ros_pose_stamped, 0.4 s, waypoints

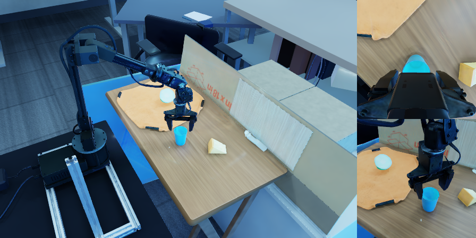R 267 -67 74, 1 -1 -100, 83 -56 1, 56. Camera -55 -646 670, 36 67 -65, 88 -48 0
pose: {position: {x: 0.2671, y: -0.0667, z: 0.0739}, orientation: {x: 0.882, y: 0.472, z: 0.003, w: 0.007}}
gripper: {position: 0.0560}

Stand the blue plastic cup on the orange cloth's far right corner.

pose: {position: {x: 0.2668, y: -0.0683, z: 0.0452}, orientation: {x: 0.882, y: 0.471, z: 0.001, w: 0.005}}
